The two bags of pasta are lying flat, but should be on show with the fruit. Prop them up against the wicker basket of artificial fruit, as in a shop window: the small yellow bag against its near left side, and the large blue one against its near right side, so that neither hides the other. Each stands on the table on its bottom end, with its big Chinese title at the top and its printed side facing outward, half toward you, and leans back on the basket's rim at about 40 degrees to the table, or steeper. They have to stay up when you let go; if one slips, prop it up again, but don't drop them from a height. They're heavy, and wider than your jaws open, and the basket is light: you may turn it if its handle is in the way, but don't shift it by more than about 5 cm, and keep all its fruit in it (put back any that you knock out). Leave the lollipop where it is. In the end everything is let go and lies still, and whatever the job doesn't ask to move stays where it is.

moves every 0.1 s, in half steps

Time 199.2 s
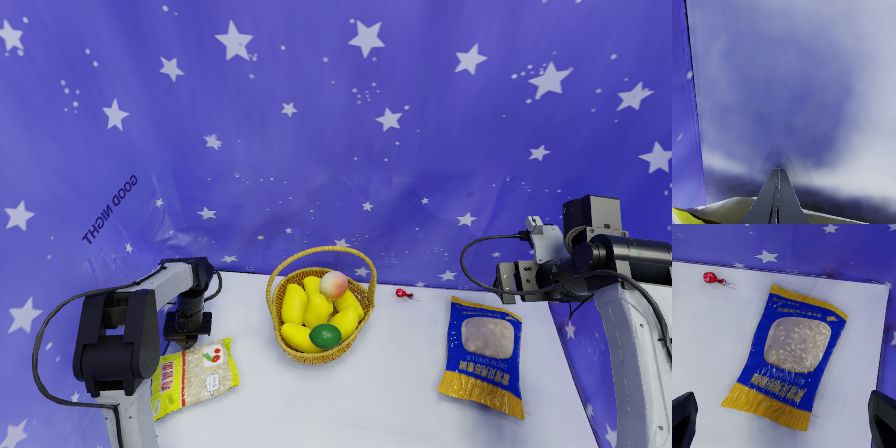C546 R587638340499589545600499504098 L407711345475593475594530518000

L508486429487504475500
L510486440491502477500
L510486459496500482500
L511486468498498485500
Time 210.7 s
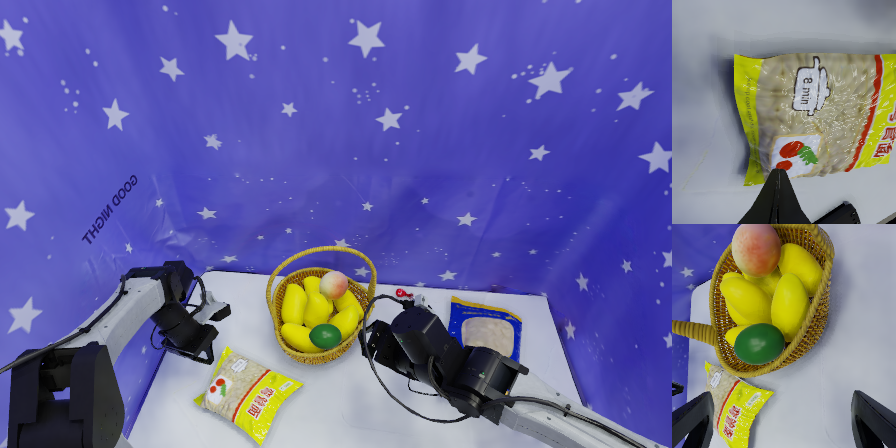C546 R519666328455568558580560491079 L431692331529595486588468466000

R457538484496516517500 L489514505498510497500
R459538483496516517500 L490514504499510498500
R451536481498516520500 L490516506499510498500
R440544476497514523500 L488518507499510498500
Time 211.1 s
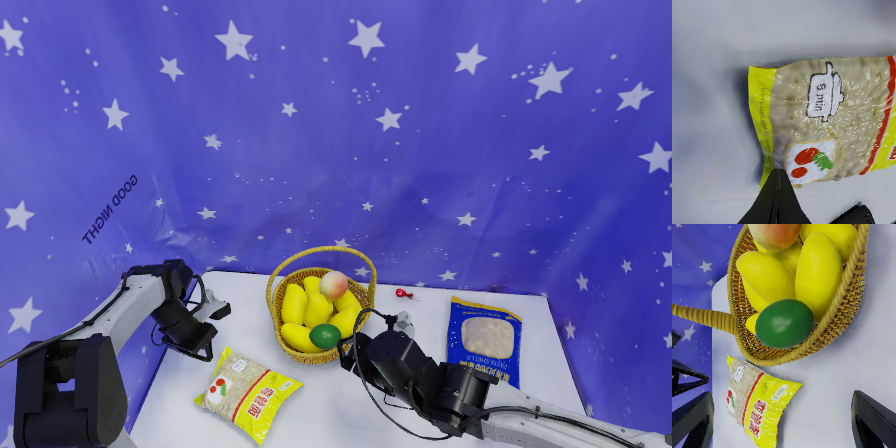C546 R508670324449562559571570488079 L430694334528595486587468461000

R461542482498514515500 L490516504498506497500
R463540478498516515493 L491514501498506497500
R454536474500516519493 L494512501498506497500
R445542468499514522500 L492514502499506498500
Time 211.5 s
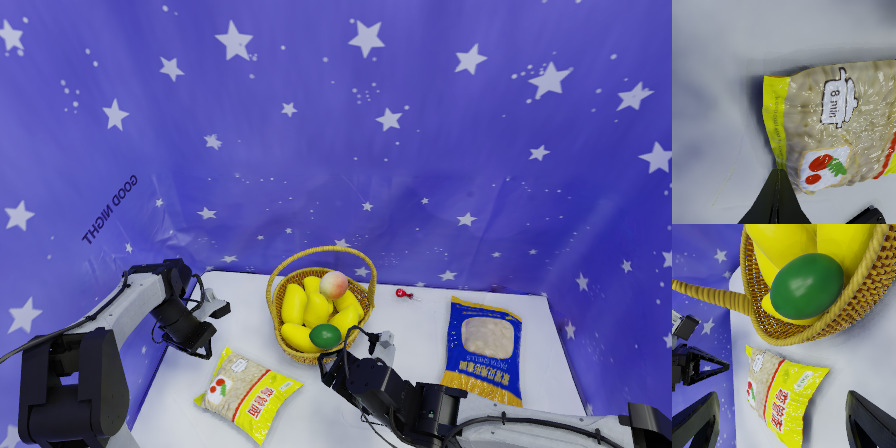C546 R497674319443555561561578486073 L428695335528595487585469458000

R467540476498514515500 L494512499498506497500
R469540472499514517500 L493512497496504498500
R461536467499514522500 L494510499496504498500
R455542457499512522500 L494512499
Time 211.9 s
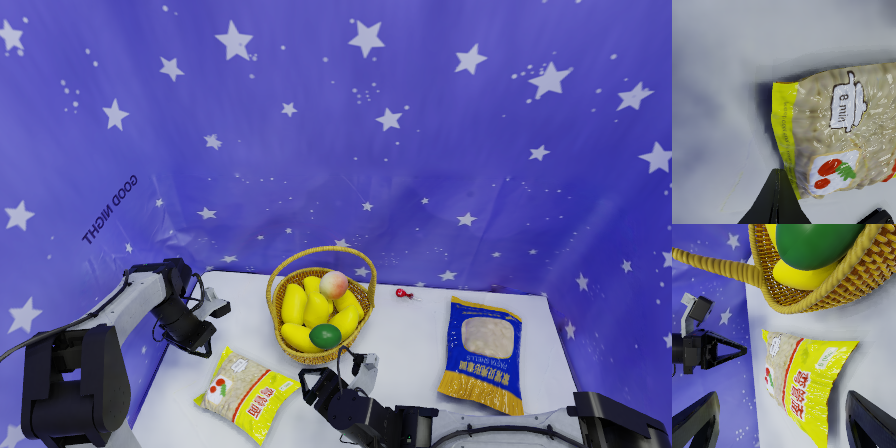C546 R488679313437547562549586485073 L428696337528595487585469456000

R473540467498514515500 L496510498
R475538466499512517500 L497510495496504498500
R470536462499512522500 L497508495
R467544454499510522500 L497508495
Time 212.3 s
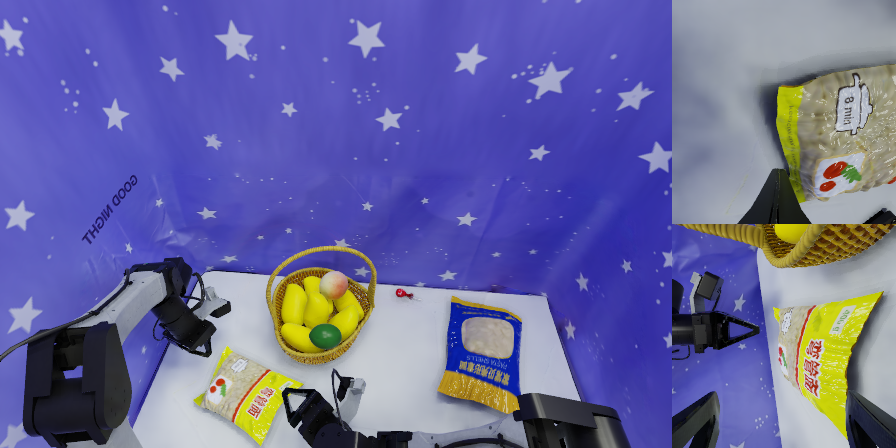C546 R480682306433539563538591484073 L427697337527595487584470455000

R480544463498510515500 L497508495
R486544481499510510500 L498508492
R488540491498510508500 L498508492
R489542493499508506500 L498508492
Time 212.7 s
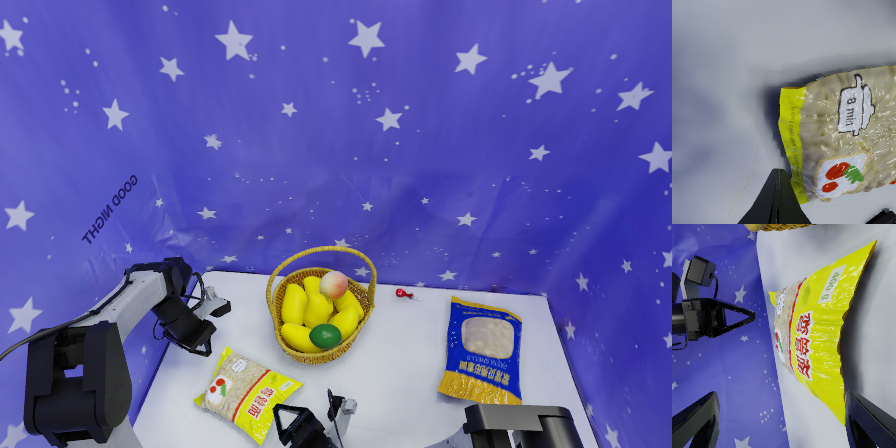C546 R475689301431534564529594482073 L427697338527595487584470455000

R488532491499506506500 L499508491
R486522492500504507500 L499506491
R487514494501504506500 L502502492
R485512495500504504500 L503502493
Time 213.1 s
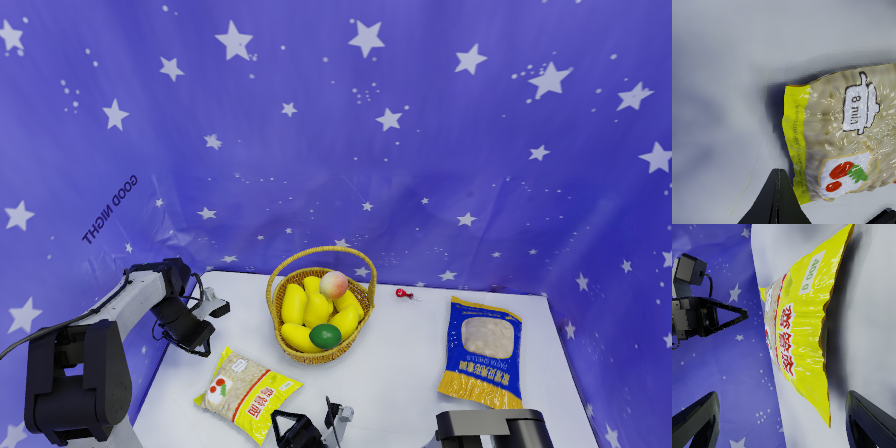C546 R473694300431533564527594481073 L426698338527595486584470455000

R485510495500504504500 L502502496
R482506494500504507500 L502502496
R482506494501504509500 L502502496
R488504496501502506500 L502500496
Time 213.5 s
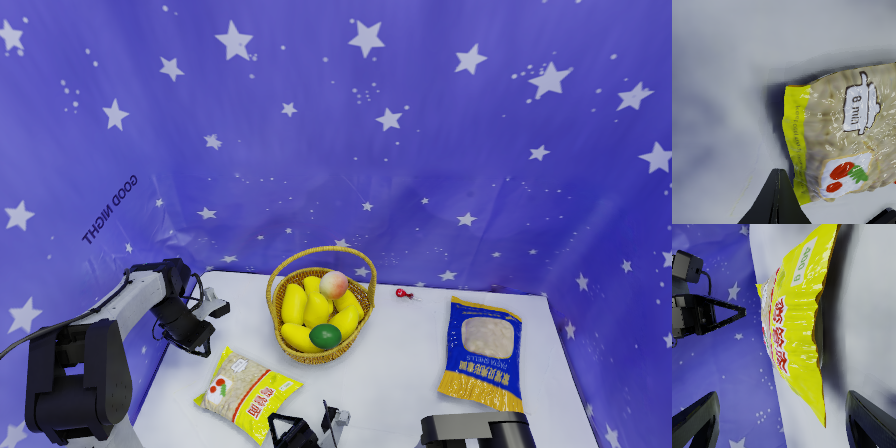C546 R471696299430531564524595480073 L426698338528595486584469455000

R492502498 L502500496
R494498499 L502502496
R494498499 L502502496
R494498499 L500502496
R494498499 L500502496
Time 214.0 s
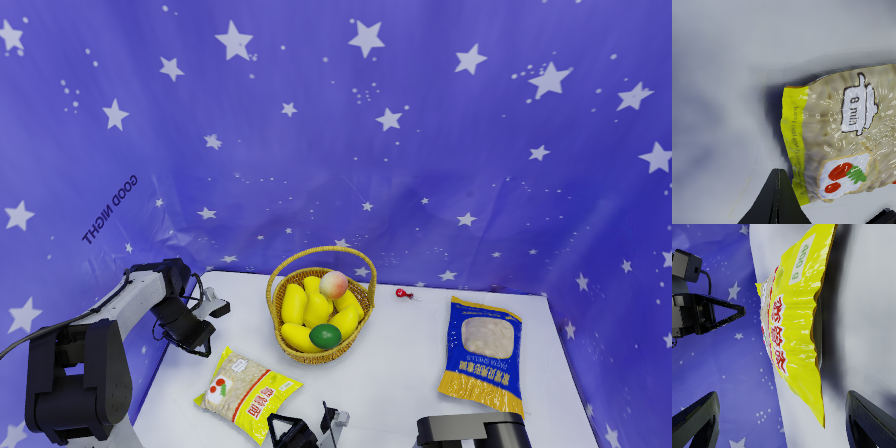C546 R471696299430530565523595480073 L427698338528595486584469455000

R496498498 L500502496
R497496499 L501502497
L501502497
hold
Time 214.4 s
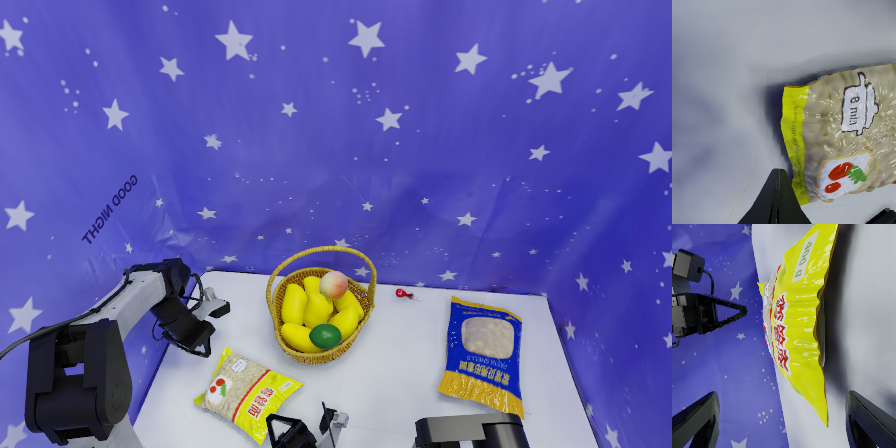C546 R470695299430530565523596481073 L427698337528595486584469455000

hold
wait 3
R490516511 L501524502
R483530522 L503550505
R472540538 L513570499502500499500
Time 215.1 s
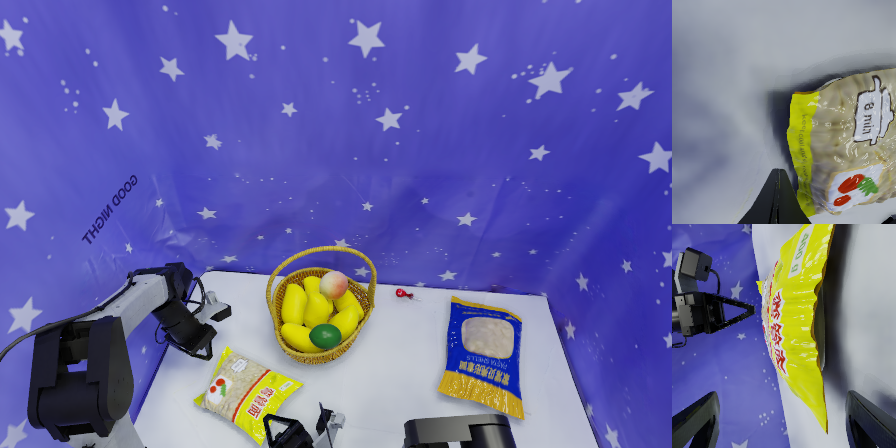C546 R468698300430528566521596481073 L427703337528595486584468455000

R465538554 L524574493
R454520559 L521544492
R445510555501494497500 L517518497
R447504547501492497500 L512500504
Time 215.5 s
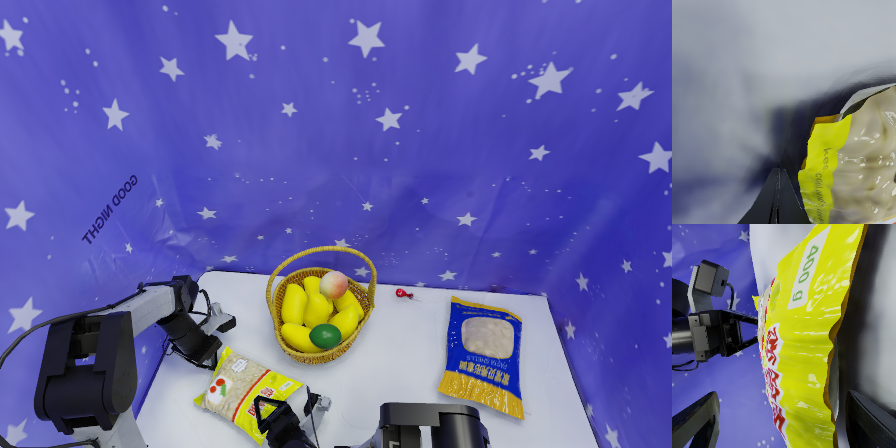C546 R461700310431528567520596480073 L428711335529595485583467456000

R452508541500492496500 L510498508
R470508528499492494500 L510498508
R472500527499494498500 L510498508
R473500528 L508498505
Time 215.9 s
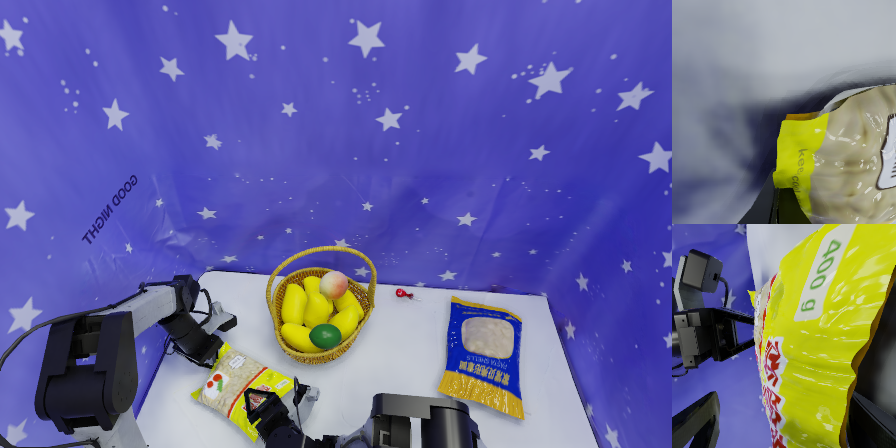C546 R455701313431529566522596480072 L428711336529595486584468456000

R477500528 L506498501
R480500529 L506498499
R482500532 L507496496
R480500533 L507496496
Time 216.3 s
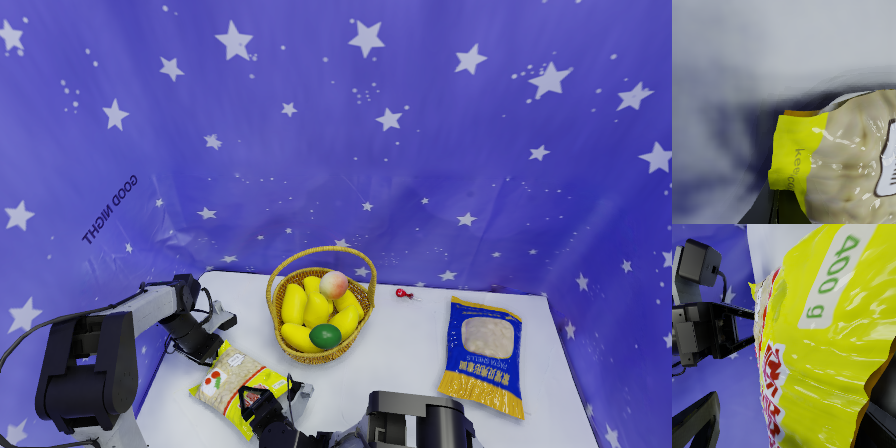C546 R453701314430529565522596481072 L428711337527595487584470456000

R483500537 L508496498
R488504533500500500486 L510496496
R494508532500500500486 L511496495
R495508531500500500479 L513496494499500494500
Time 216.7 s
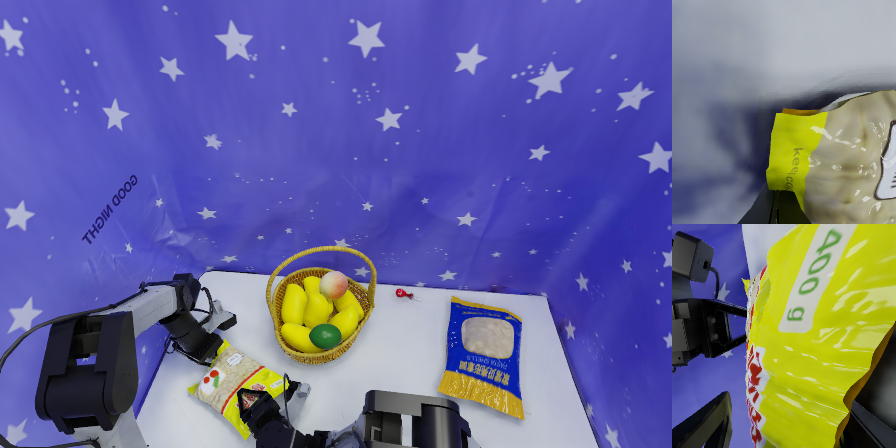C546 R451704315430531564524595480055 L427711337526596488585472455000

R497506530501502502485 L513496494499500494500
R499498529502502503460 L511496495499500494500
R498494532502504503460 L511496495499500494500
R498492532502504503460 L511496495499500494500
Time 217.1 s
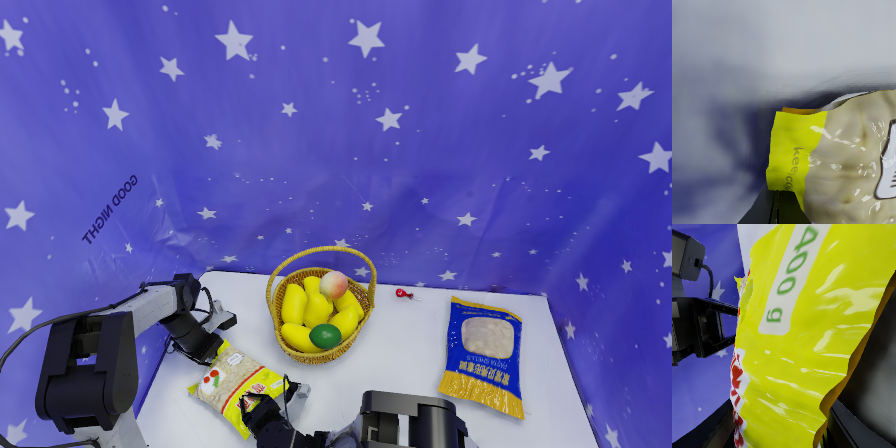C546 R451705314429531563525595480043 L427711337526596488585472455000

R498492532502504503460 L511496495499500494500
R500492531502504503460 L511496495499500494500
R498492532 L511496495499500494500
R500492531 L511496495499500494500
R500492531 L511496495499500494500
R500492531 L511496495499500494500
R500492531 L511496495499500494500
R500492531 L511496495499500494500
R500492531 L511496495499500494500
R500492531 L511496495499500494500
R500492531 L511496495499500494500
R500492531 L511496495499500494500
R500492531 L511496495499500494500
R500492531 L511496495499500494500
R500492531 L511496495499500494500
R498490532 L487488506500500496500
R498490532 L464480517500500500500
R498490532 L461450521
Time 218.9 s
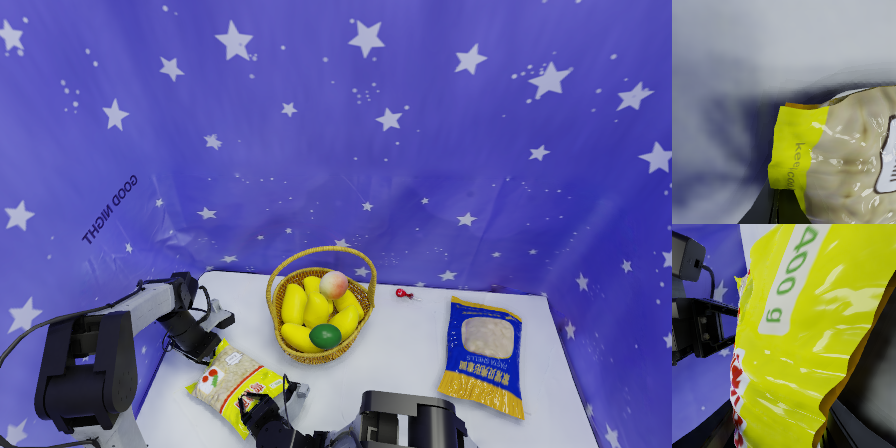C546 R451704314429530563523595480043 L427710337526596486585471456000

R503494531 L465430524
R507502526 L470422523507502500500
R503498512 L477416524514500503517
R494488494 L471406537526498512517
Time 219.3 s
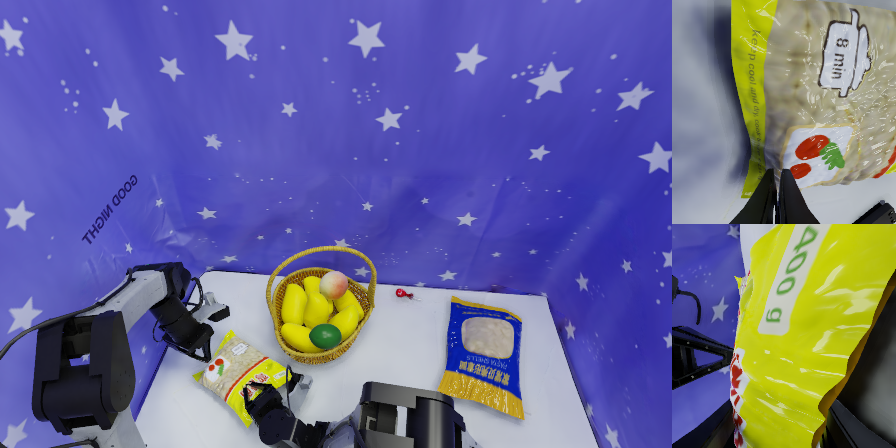C546 R452705320431531566523595480043 L426699336530593480583465457010

R492488486 L469396538532496518512
R493460488 L463380535541492524518
R495432491 L460370527546486528517
R489406490503492493490 L451360520552484531525
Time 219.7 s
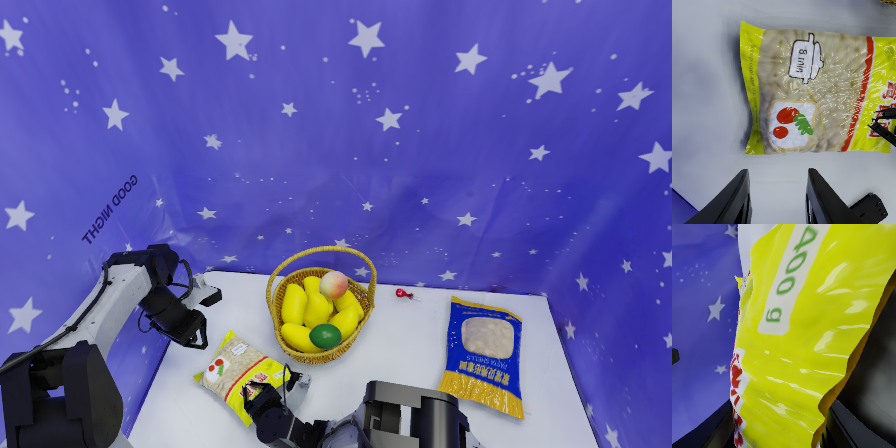C546 R452704320433535565529594480043 L426681338526597496586475455037

R481386488505486490490 L444354516554480530518
R472388489508482490490 L440370513548480529526
R465394489510480494490 L438386510543480528519
R466400490510480496490 L439404507535480526509
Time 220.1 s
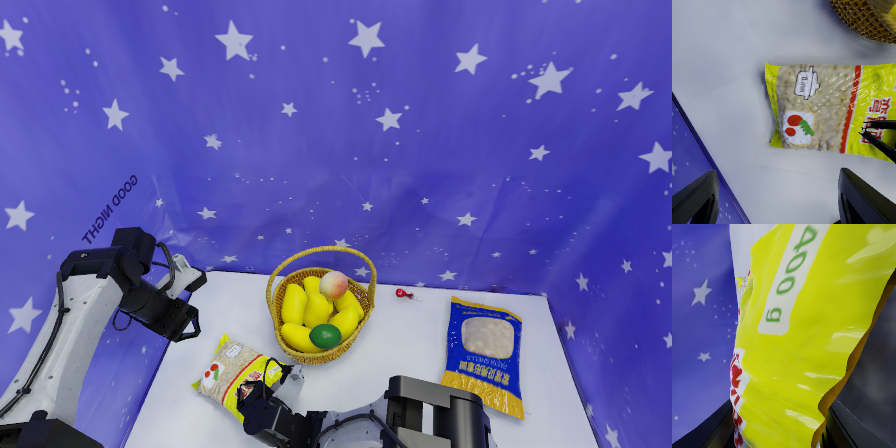C546 R451700318435545561545588483043 L424664337520597517589490455067

R471406494509486504490 L441428508528482523500
R475408497509486506490 L440434509525482522500
R479412501509490506490 L441438508524484520500
R480410503509490506490 L441436508524484520500
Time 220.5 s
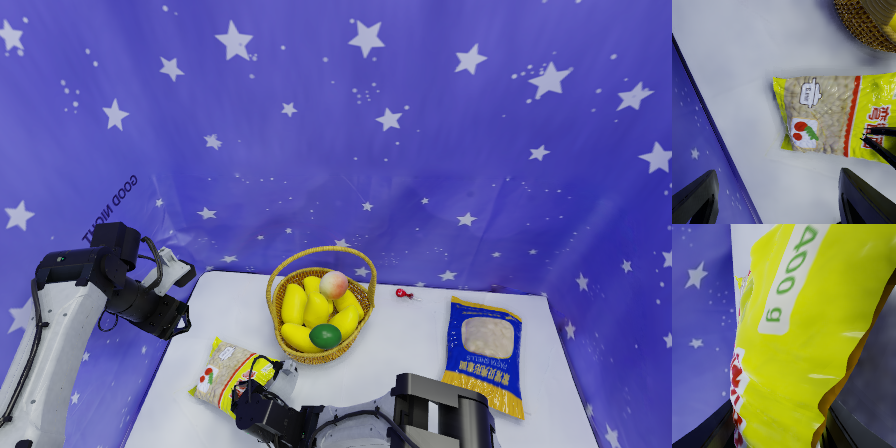C546 R450698317435551557554583488043 L421656336516595526590497458068

R481412500507492507490 L445440506524484520500
R482414502506492510490 L447446505521486520500
R482416502506494513490 L448452506519486519500
R484416500506494513490 L448454506519486519500
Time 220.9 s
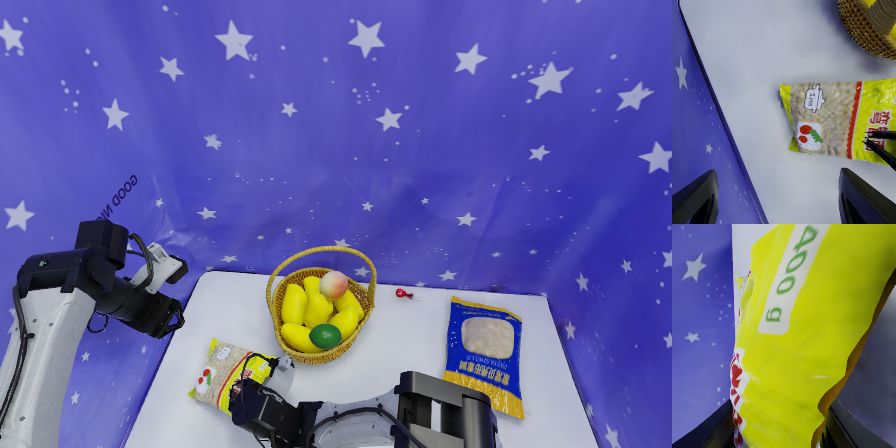C546 R449697317435553555559581491043 L419651336514594532591500459068

R484416500506494513490 L449454505519486519500
R484416500506494513490 L449452505519486519500
R484418500504496514490 L449452505519488519500
R484418500504498514490 L452460506516488518500
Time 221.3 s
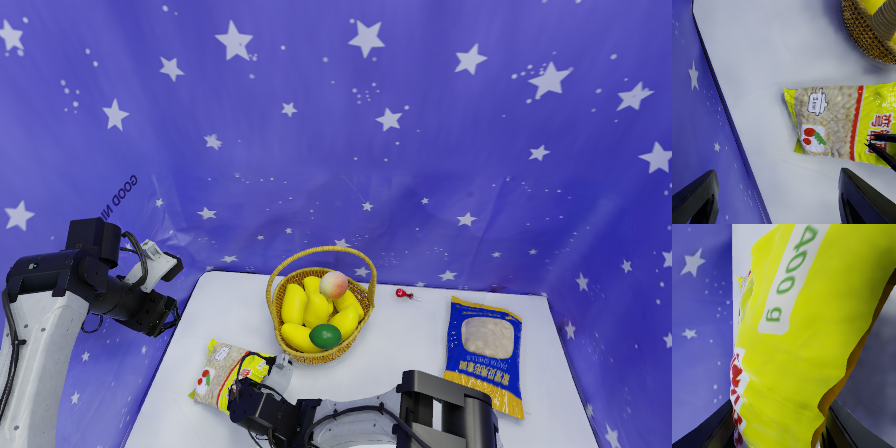C546 R449696317436555554561579493043 L418649336512593535592503461068

R487420501503498517490 L454466505513488518500
R487420501504498518490 L456470506513488518500
R488426503503500517490 L456470506513488518500
R490444504504502514490 L456470506513490518500
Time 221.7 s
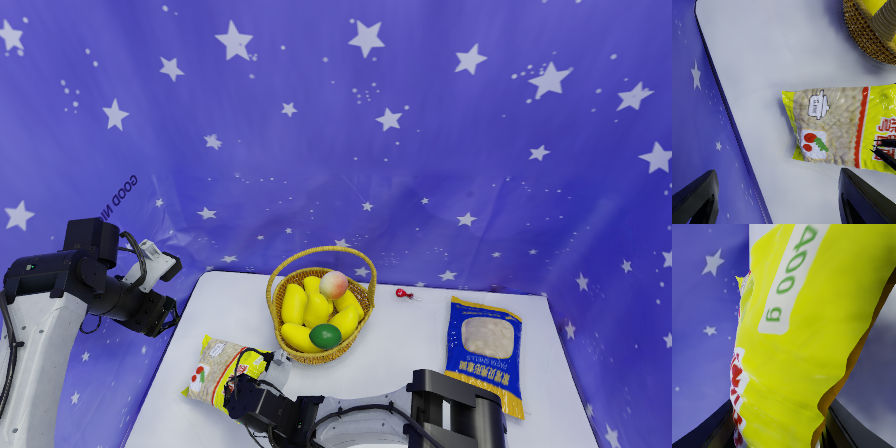C546 R447689317433551553558582495043 L418648336511593536592504461068

R493466504501502509490 L458470507512490516500
R499490503 L465476508511492514500
R501504502 L475484506507494512500
R503506501 L486492504504498507500
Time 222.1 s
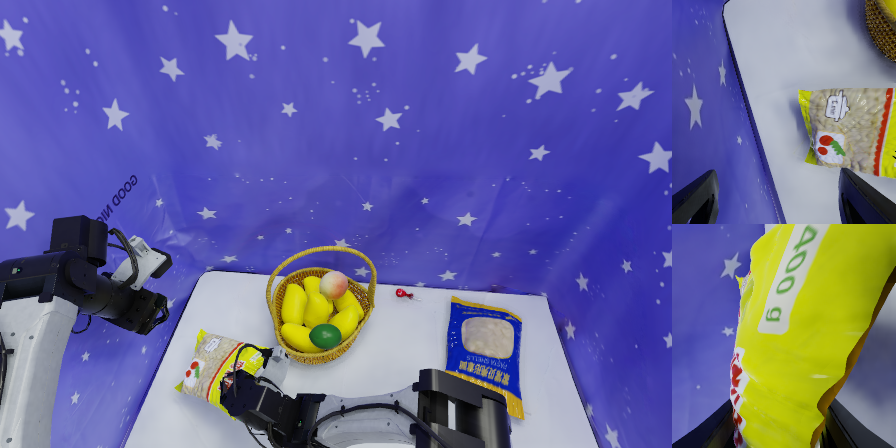C546 R447686317431549554555583495043 L414645336505592540593510465068

R503504501 L492496502
R501504502 L497498502
R501504502
R501504502
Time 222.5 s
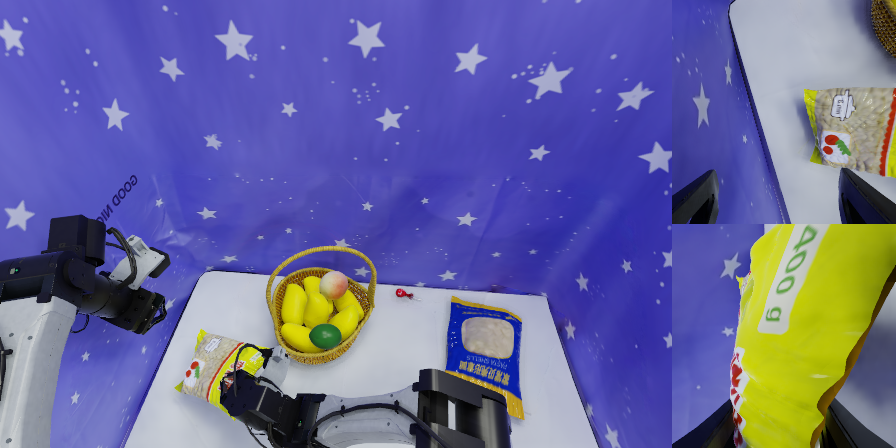C546 R447686317431549554555583495043 L413645336503591541593512465068

R501504502
hold
hold
hold
R499496503504494491490 L490474495508496502500
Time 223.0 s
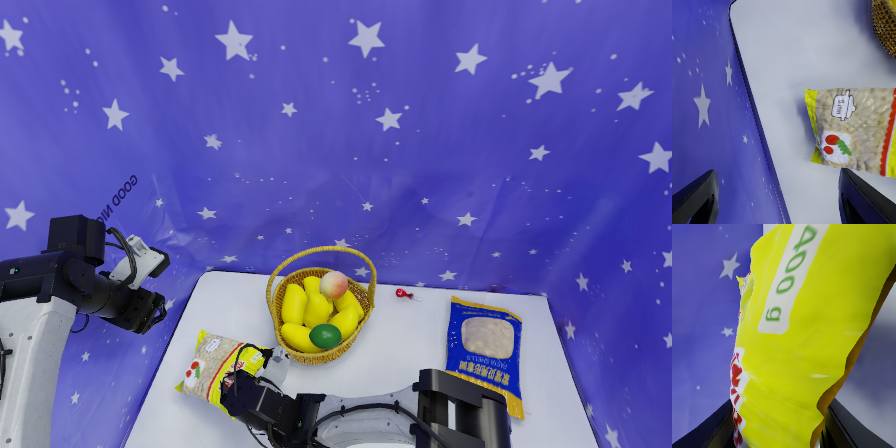C546 R447686317431549554555583494043 L413645336503591541593512465068

R499488506505488481490 L478446488518494506500
R497480507509484476490 L471426480526492508500
R494462509511476472490 L484450482518496506500
R494452509512468469490 L497482488
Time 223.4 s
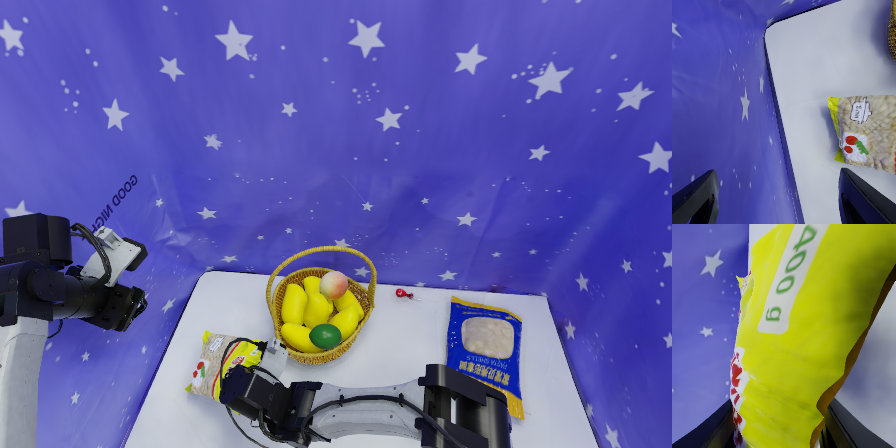C546 R448685319439560551569572499043 L408633334497584554594521472068

R497444511512464467490 L502508496
R498440513512460467490 L503514501493502497500
R501438513512458467490 L503514501493502497500
R503442512511458468490 L504512500493502497500
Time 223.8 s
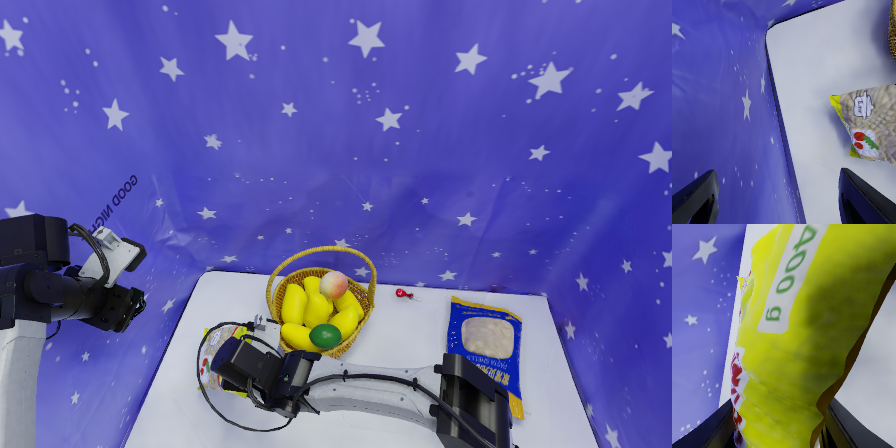C546 R451679323445570545582557510043 L408633334497584554594522472068

R506452510510456466490 L503512501493500497500
R507466507509456464490 L502510503
R509486506508454463490 L503504501
R506506506508454460490
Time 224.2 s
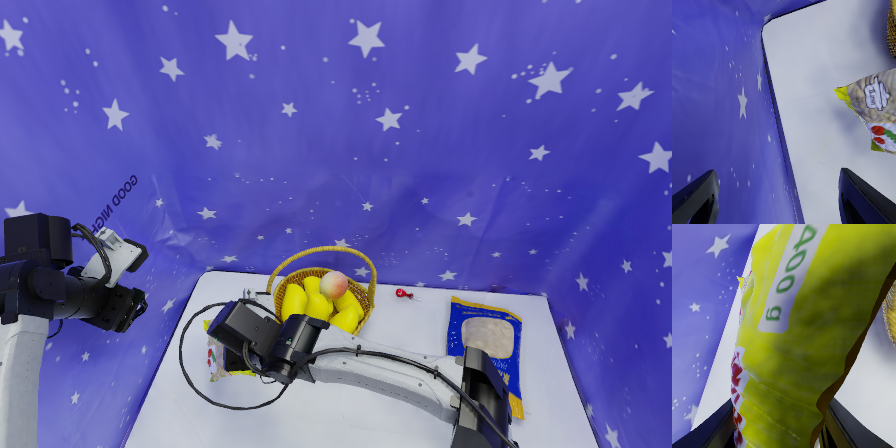C546 R455664326451578540587539529043 L408634334498586552594520471068

R508530505505454455490
R508542502504454453490
R507544500503452456490
R506542501504452457490
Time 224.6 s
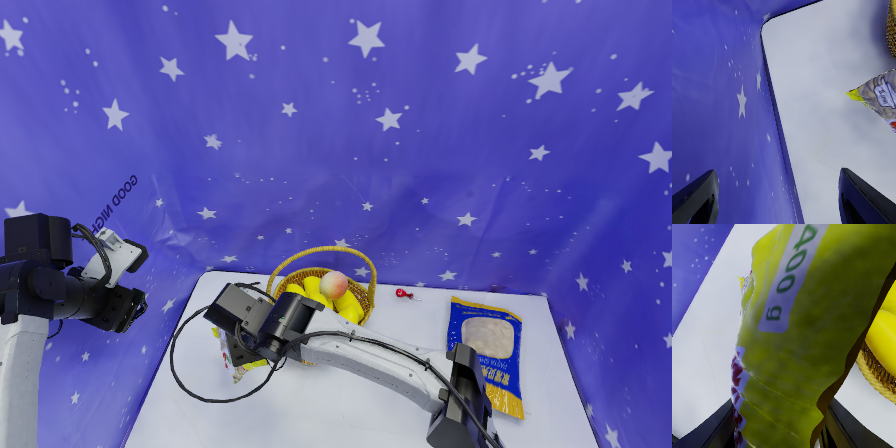C546 R460663328463586535586518547043 L408634334498586551594520471068

R508546502504452460490
R509552504503452458490
R511558503501460464490
R508560505498468471490
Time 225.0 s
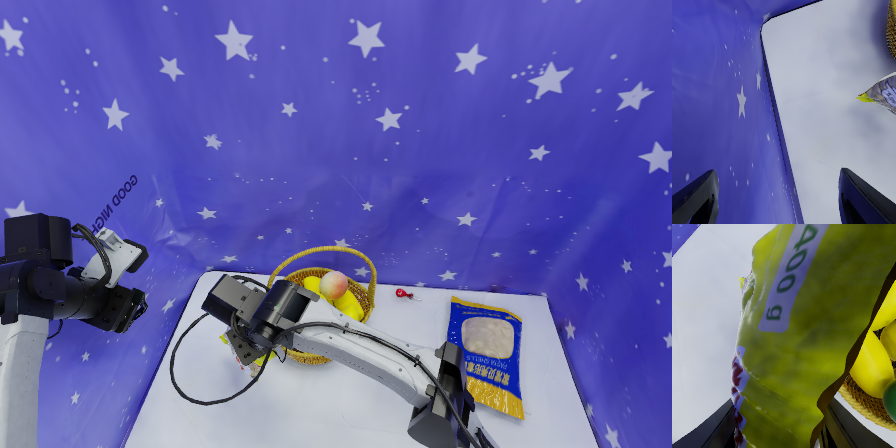C546 R463664329471590532578502563043 L408634334498586551594520471068

R507560503497474476490
R508558502495478477490
R508558502495480480490
R510560501494482478490
